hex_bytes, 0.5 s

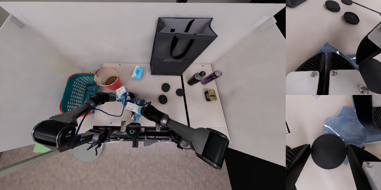R -59 637 66, -38 91 14, 35 0 94, 73. L -79 631 175, 78 60 21, 38 -18 -91, 6. Camera 690, 0 96 28, 100 0 0

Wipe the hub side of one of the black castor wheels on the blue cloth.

8398037FC8008008006AE8057FD812800800800F13
